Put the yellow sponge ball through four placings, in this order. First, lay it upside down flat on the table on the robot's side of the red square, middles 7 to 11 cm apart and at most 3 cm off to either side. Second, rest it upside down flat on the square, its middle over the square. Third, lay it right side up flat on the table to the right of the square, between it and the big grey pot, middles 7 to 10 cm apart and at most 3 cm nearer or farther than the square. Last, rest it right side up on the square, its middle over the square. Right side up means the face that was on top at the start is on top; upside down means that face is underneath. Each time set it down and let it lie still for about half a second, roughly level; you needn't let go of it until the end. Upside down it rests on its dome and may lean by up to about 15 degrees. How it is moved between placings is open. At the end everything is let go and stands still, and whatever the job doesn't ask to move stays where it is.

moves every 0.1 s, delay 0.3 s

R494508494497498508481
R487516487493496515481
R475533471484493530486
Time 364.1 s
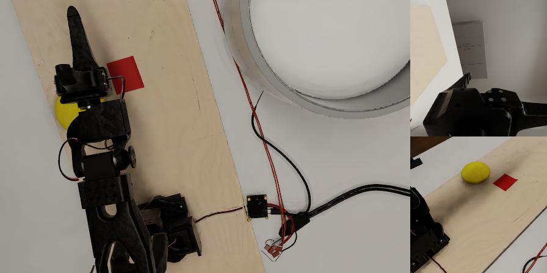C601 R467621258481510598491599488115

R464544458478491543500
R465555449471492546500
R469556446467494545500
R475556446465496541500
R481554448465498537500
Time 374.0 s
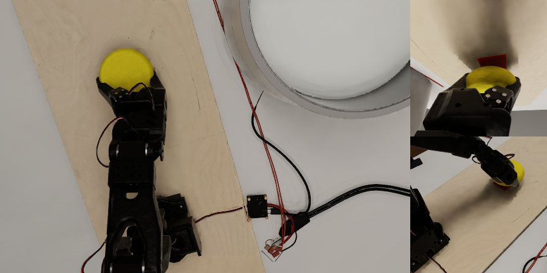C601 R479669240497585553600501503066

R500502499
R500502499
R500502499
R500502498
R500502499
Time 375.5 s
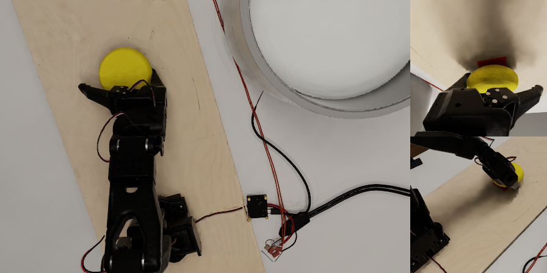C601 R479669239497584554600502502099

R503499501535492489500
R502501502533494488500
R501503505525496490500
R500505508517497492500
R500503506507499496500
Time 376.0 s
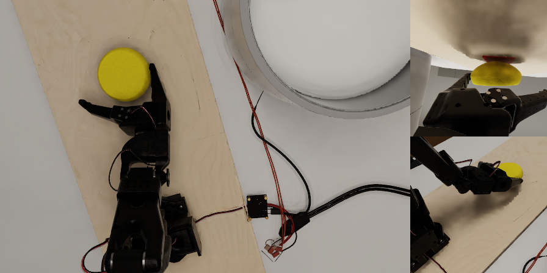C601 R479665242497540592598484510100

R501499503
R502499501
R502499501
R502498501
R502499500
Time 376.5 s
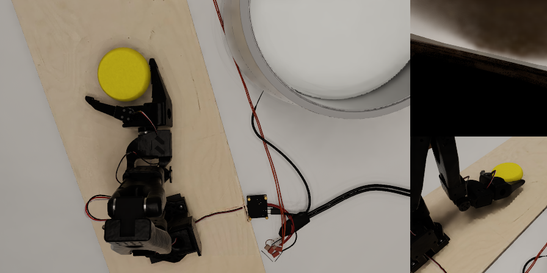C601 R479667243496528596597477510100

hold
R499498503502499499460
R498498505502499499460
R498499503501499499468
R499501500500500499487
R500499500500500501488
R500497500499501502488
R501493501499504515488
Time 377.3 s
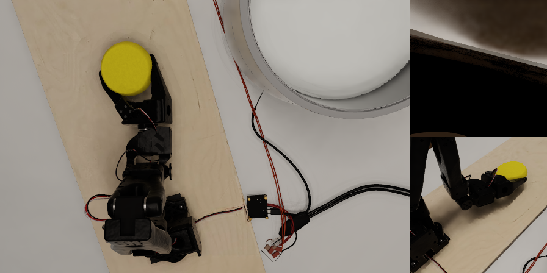C601 R479666245496525597596475510070

R501490502499508528490
R502489503499511541490
R503490503498513550490
R504492504498514553490
R505495504498514553490
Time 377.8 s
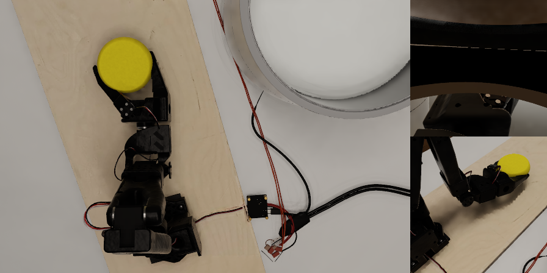C601 R479662246496522597599513501070

R507498504499514553490
R508499505500515554490
R508498506501515554490
R508501505500514553490
R508502504500514553490
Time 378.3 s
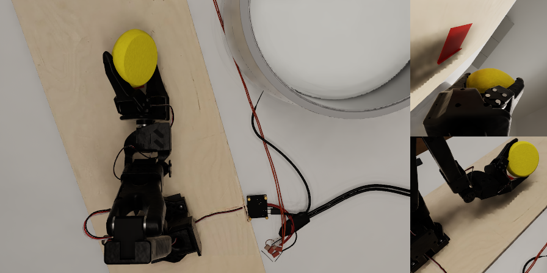C601 R481659249498521598530593480070

R508503504500514554490
R508505504500513554490
R507508503500513553490
R506513502500512552490
R506514502501512552490
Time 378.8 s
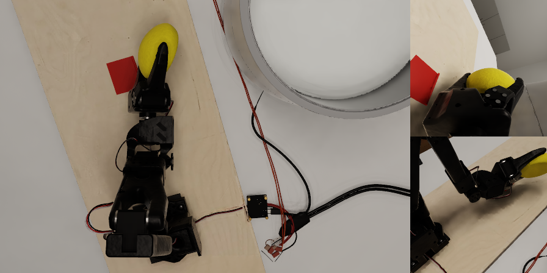C601 R484659251500520598441579484070

R505513501501510540490
R503512500501507527490
R503509500501504514490
R503506500500502504490
R502504500
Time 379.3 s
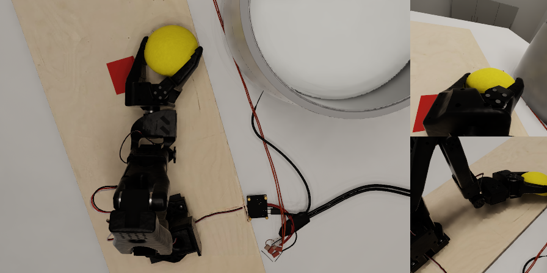C601 R485666251501520598401513498070

R502503499
R502503499
R502503499
R502503499
R502503498
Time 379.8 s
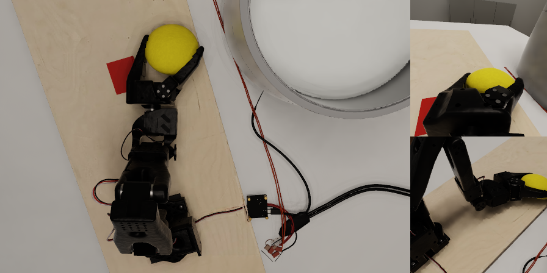C601 R485666252501519598401510499070

R502502499
R502503499
R501502499
R501502499
hold
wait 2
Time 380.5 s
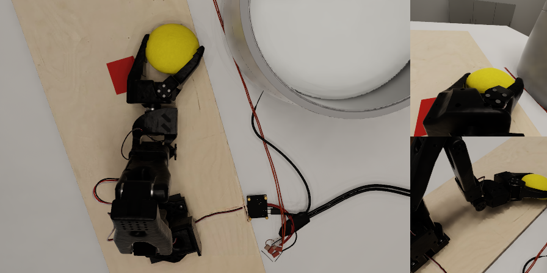C601 R485666252501518598400510500070

hold
R497500499500499500528
R494500498500498500528
R495504495497499502521
R496504495496500505505
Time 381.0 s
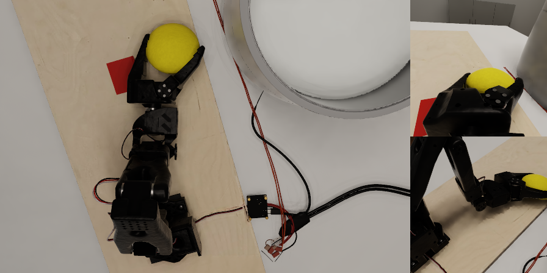C601 R486667252502519598400509500075

R498506496492501507500
R499508496489502508500
R498503501492502507500
R498501504494501504500
R498499504497500502500
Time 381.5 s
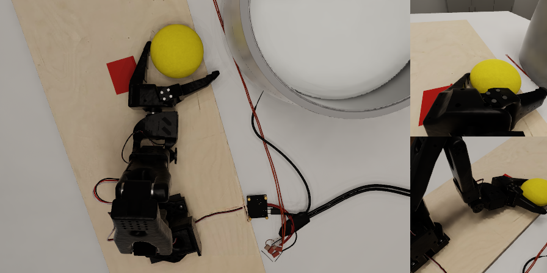C601 R486671250502531595400499502096

R498499502
R498498501
R498499500
R498499500
R498499501
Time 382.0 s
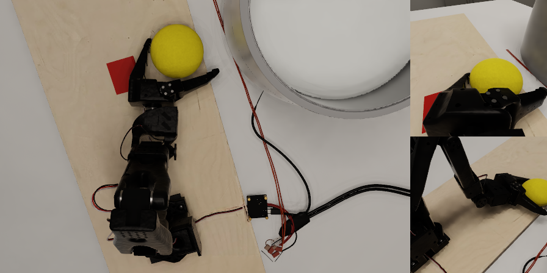C601 R486671251501536593400495503096

R498499500
R498499500
hold
hold
R500500503500500499461
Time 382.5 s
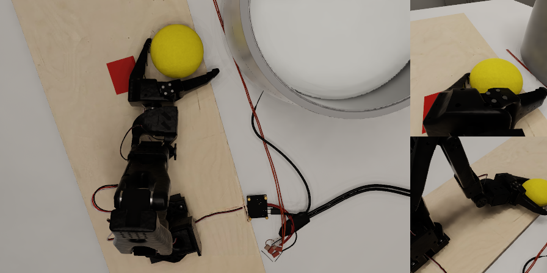C601 R486671251501536593400495503096

R501500506500500499461
R500500505500500499472
R500500502500500500490
R498497500500499500491
R497494499500499499491
R489490496501495499490
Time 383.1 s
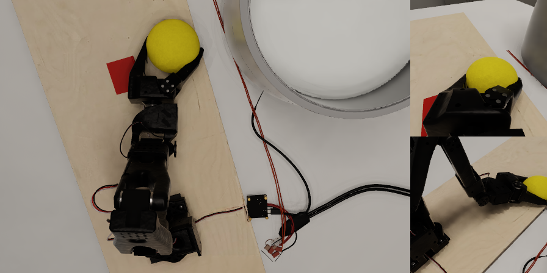C601 R486671252501537593400495504068

R481486492502492499490
R473490487501489500490
R470494485501488500490
R470499483501487500490
R472499484503487500490
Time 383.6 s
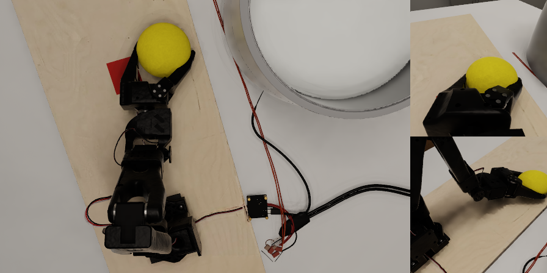C601 R478668247492539592400495493068

R478502486502490500490
R483504488502492500490
R491506492501495500490
R495504497
R498502499
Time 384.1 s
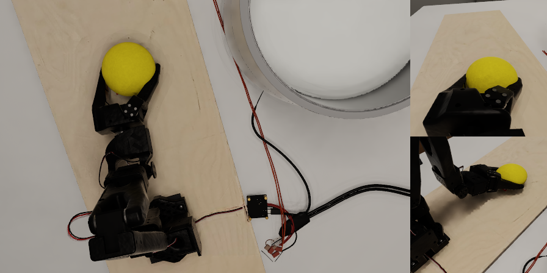C601 R468669241477538590403495477068

R498501500
R497500500
R498500500
R498500500
R498499500
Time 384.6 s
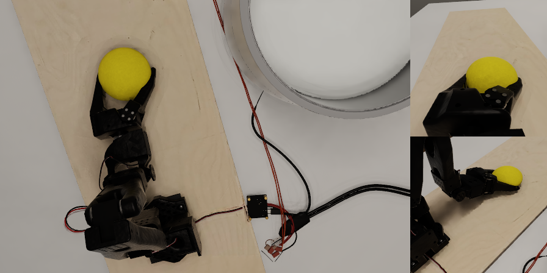C601 R467670240476538590403495476068

hold
hold
hold
hold
hold
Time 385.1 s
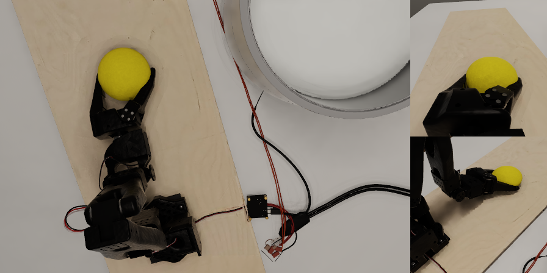C601 R467670240476537589403495476068

R498500498500499500530
R495499496500498500530
R498492494498498499522
R502486492495500498506
R505477489491500497500
R506472485489500496500
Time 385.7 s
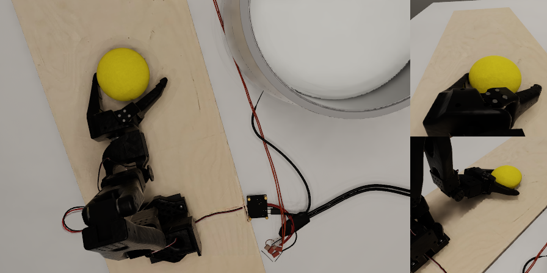C601 R465670238473539588404495473095

R505472485490500497500
R506475485491501498500
R504482490495501499500
R502491496
R501498499
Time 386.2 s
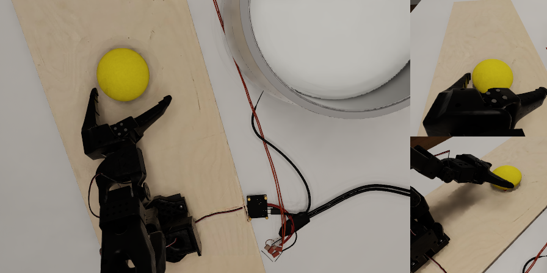C601 R467660233476555580404496474096

hold
hold
hold
hold
hold
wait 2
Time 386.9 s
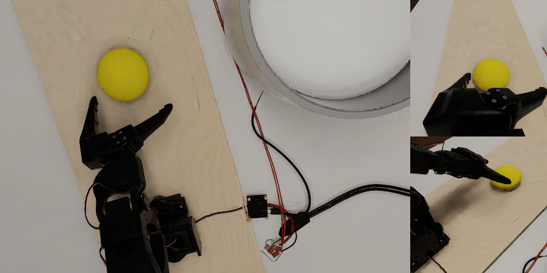C601 R467658232476555580404496474096

hold
hold
hold
hold
hold
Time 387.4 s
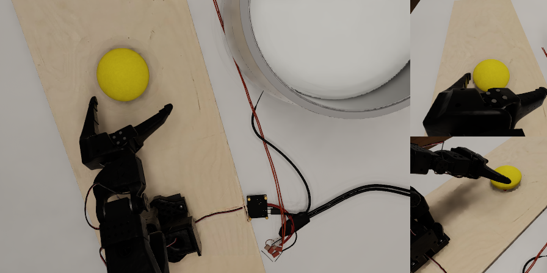C601 R467658232476555580404496474096

hold
hold
hold
hold
hold
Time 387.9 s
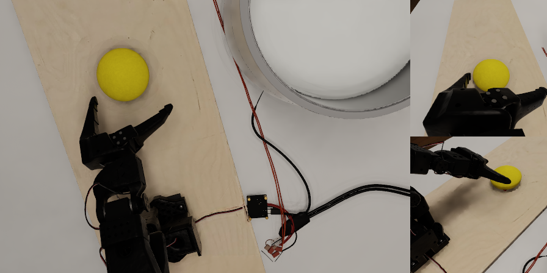C601 R467658231476555580404496474096

done
